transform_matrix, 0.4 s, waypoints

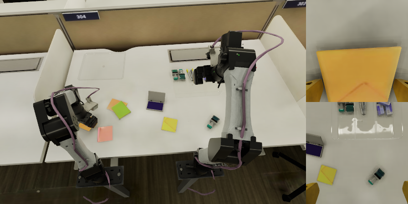R 282 -273 319, 48 0 -88, 0 -100 1, 94. L 285 329 16, -1 0 -100, -50 -87 0, 77. Camera -166 -19 870, 54 -2 -84, -7 -100 -2
right matrix: 0.877 0.003 0.480 0.282 0.005 -1.000 -0.004 -0.273 0.480 0.006 -0.877 0.319; gripper: 0.094
left matrix: 0.866 -0.500 -0.007 0.285 -0.500 -0.866 0.004 0.329 -0.008 0.000 -1.000 0.016; gripper: 0.077

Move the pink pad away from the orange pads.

left matrix: 0.878 -0.478 -0.027 0.280 -0.478 -0.878 -0.005 0.326 -0.022 0.018 -1.000 0.029; gripper: 0.084
